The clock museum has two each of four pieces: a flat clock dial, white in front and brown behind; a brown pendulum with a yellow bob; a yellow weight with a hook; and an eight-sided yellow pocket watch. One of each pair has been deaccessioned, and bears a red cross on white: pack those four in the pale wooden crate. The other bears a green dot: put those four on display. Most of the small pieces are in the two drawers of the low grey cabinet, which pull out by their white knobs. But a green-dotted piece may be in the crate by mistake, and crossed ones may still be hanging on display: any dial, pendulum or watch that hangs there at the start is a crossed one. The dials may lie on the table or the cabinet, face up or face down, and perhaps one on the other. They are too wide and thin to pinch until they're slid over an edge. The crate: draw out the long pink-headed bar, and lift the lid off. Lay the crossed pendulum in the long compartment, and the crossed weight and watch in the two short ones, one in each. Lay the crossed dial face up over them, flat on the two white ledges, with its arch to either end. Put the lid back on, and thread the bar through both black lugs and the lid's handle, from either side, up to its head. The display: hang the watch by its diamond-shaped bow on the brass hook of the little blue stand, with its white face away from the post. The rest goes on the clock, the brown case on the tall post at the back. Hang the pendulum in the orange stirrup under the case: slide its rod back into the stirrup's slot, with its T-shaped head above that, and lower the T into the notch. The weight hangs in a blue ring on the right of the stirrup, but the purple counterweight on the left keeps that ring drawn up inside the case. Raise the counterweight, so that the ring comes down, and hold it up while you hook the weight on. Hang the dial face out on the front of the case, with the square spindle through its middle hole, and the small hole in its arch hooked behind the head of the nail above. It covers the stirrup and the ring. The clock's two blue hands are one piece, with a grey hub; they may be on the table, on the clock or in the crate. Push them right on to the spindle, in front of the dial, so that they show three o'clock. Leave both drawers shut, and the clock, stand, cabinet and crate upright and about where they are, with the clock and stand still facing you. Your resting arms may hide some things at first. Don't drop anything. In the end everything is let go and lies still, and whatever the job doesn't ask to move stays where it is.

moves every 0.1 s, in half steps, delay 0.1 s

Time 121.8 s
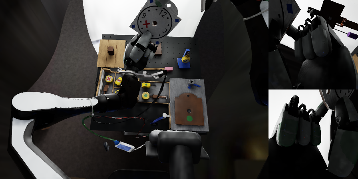C569 R517598355427568491482468407014 L509621345496410543507543590004

hold
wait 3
R510484504
R520468511
R530464510503500500500 L499504499497500500500
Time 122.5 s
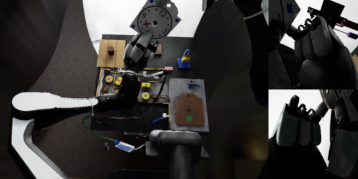C569 R519596355428568490483468407014 L509621345496410543507543590004

R531470503506502500500 L496506496494498500500
R538496487508500497500 L477530478475490497500
R548520477510500496500 L460550461458484495500
R568540468511502494500 L446568438441480495500
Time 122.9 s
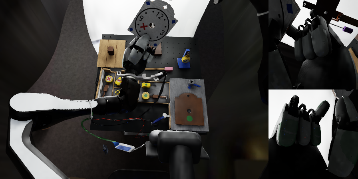C569 R523592354428569494482473405014 L506626343492416554503553584004

R587552465513504493500 L439578425431476496500
R602562460517504491500 L434580421429474495500
R609566455518506493500 L433574423432474495500
R620574453520506491500 L436566428433474493500
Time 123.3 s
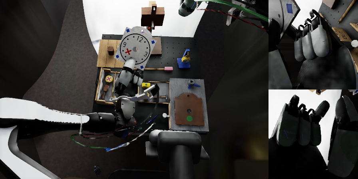C569 R535600347433574502481485403014 L494645330477453585493588547004

R627578451521506490500 L432566433433474493500
R631582452523508491500 L432564438436474493500
R634588452523508491500 L430564445438470495500
R638592457523508491500 L445560465455476495500
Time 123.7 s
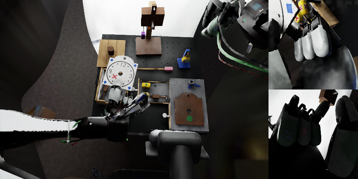C569 R554612339438577516479504402014 L481663315460501592491599495004

R640592458523510491500 L459556482472482497500
R641592462521512490500 L475546497487490499500
R641592462521510490500 L489540497494496500500
R630586465518510490500 L499520501
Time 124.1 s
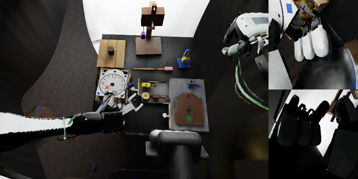C569 R575625334444576532478523405014 L475673311451518585495597476004

R621578468514510489500 L503510500
R595560473506506486500
R568544477500502483500
R535524487500502492500
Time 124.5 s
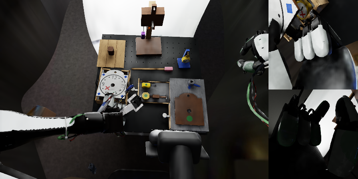C569 R592636331448574542475534409015 L475674311452518586495597476004

R517514491497500492500
R506506494
hold
hold
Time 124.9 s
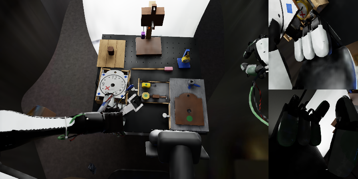C569 R595639329451576542476534409015 L475674311452518586495597476004

hold
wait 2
L499506501501498501500
L499512504
L500512503501500501500
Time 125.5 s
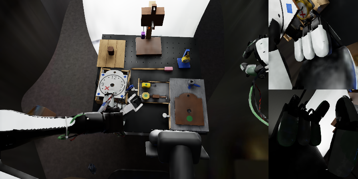C569 R595639329451576542476534409015 L474675311450518585495597477004

L501510501
L501508501
L501506501
hold
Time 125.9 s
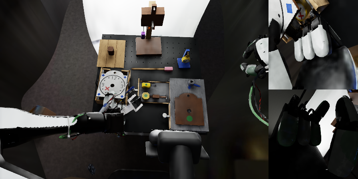C569 R595639329451576542476534409015 L474677311450517585494597477004

hold
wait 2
L500504500501500501500
L500508500
L501510499
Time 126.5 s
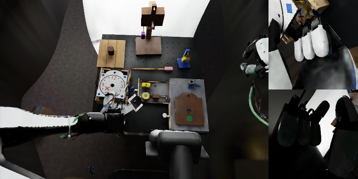C569 R595639329451576542476534409015 L474677312450516585494597478004

L501510499
L501506499
L500502500
hold
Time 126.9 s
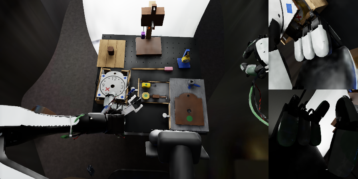C569 R595639329451576542476534409015 L474679311450516585494597478004

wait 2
L500500500501498499519
L500500500501498499519
L501500501500500500513
L501500499500500500509
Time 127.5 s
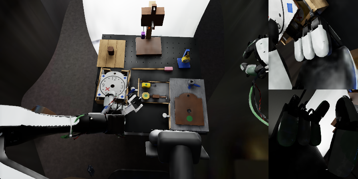C569 R595639329451576542476534409015 L474679312450516585494597478010

L500500500500500500507
L501500499500500500506
L501500499500500500505
hold
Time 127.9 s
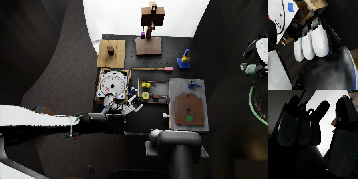C569 R595639329451576542476534409015 L475679312450516585494597478013

L503502500493508507506
L504506501487514516506
L504504507483518523509
L509504511483522526508
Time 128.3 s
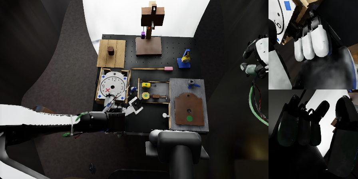C569 R595639329451576542476534409015 L475680311455519587485595472015

L509504511482522527510
L510504510482524527509
L510502510486518520509
L509502508492512514507
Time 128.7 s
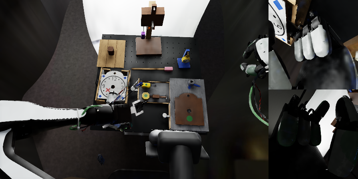C569 R595639329451576542476534409015 L476682311466524591463586464020

L507500507496506507509
L506498503499502501508
L503496503500500500507
L503496503500500500506
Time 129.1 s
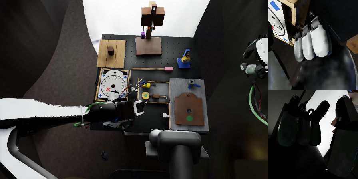C569 R595639329451576542476534409015 L477682312469525592458583463024

L503498503501500499505
L503498503501500499505
L500498500500500500505
hold
L500500494
L499500487
L497500477
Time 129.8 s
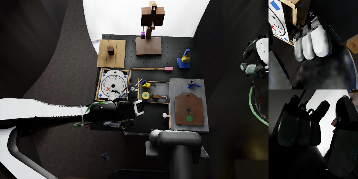C569 R595639329451576542476534409015 L477682312469525592458583463025

L497500469
L494504458
L493506451
L494506455
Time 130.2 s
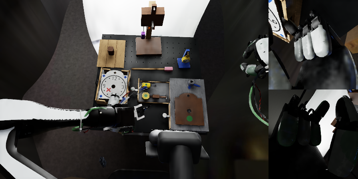C569 R595639329451576542476534409015 L477681307468524592458583463025

L494504463
L496502479
L497502489
L497502494
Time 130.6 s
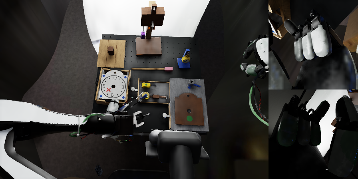C569 R595639329451576542476534409015 L476682302469525592458583463025

L497502497
L497502497
L496502496
L497502497
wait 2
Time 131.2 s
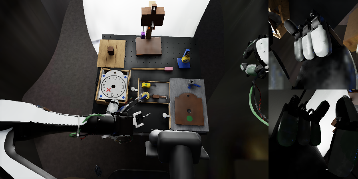C569 R595639329451576542476534409015 L476682301469525592458583463025

hold
R467518502497500500505 L491486497501518499500
R436534502494498500505 L484472496503538500500
R398556498489494494507 L463452495506554506500
R370568498486490494507 L448440496509562511500
R356574498484488496509 L436434502513560521500
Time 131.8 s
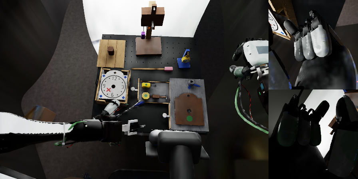C569 R586644329451577540474531409016 L477677300504524597447583482025

R350574498484488496508 L429432509516558527500
R349574497484488499509 L434434516520556531500
R344574495486488500507 L438434523521554532500
R344574495484488499508 L442438527521554538500
